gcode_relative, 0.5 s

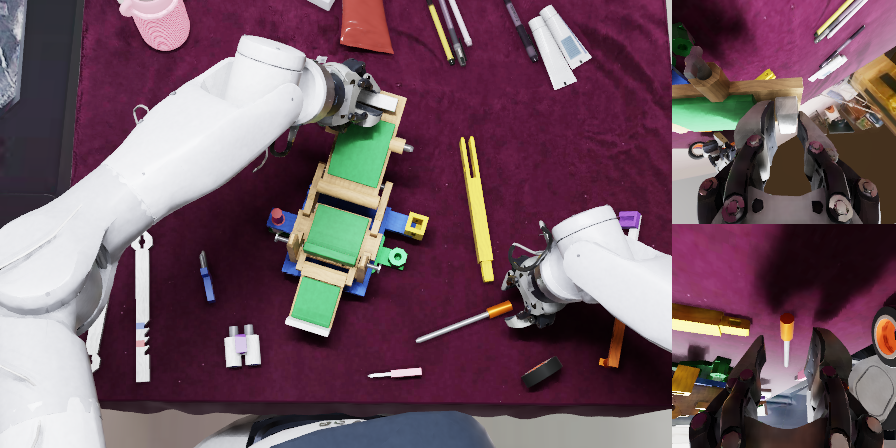R 324 -231 43, -7 20 -98, -93 -38 -1, 39. L 574 -16 188, 28 -52 -81, 85 -25 46, 19. Camera 118 21 1326, 24 0 -97, 2 -100 0

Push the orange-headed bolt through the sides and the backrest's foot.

T1 G91 G1 X-1.4 Y4.1 Z-16.1 A0.0 B0.1 C0.0 S39.0
T2 G91 G1 X0.0 Y0.0 Z0.0 A0.0 B0.0 C0.0 S0.0
